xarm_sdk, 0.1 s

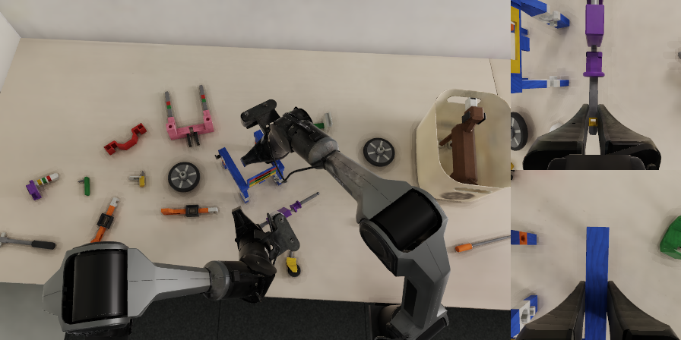R 362 -15 86, 22 15 -96, 54 -84 0, 18. L 175 11 65, 55 4 -84, -72 -48 -50, 8. Camera -3 0 878, 37 2 -93, 6 -100 0
right.set_servo_cartesian([361.6, -15.0, 85.8, -179.7, -15.6, 32.6])
right.set_gripper_position(161)
left.set_servo_cartesian([174.9, 11.0, 64.9, -149.2, -13.4, -64.5])
left.set_gripper_position(70)

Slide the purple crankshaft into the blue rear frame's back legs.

right.set_servo_cartesian([361.6, -15.0, 85.7, -179.7, -15.6, 32.6])
right.set_gripper_position(0)
left.set_servo_cartesian([184.0, 15.5, 55.5, -148.8, -13.6, -64.6])
left.set_gripper_position(0)
